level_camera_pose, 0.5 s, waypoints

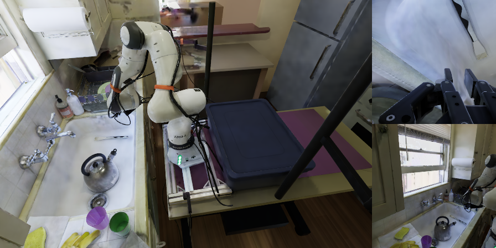R -478 833 975, -43 89 18, -45 -4 -89, 24. Camera 865, 0 69 73, 100 0 0
R380708494457589518455496411024

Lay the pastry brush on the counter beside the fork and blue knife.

R361733483458590512488508401024
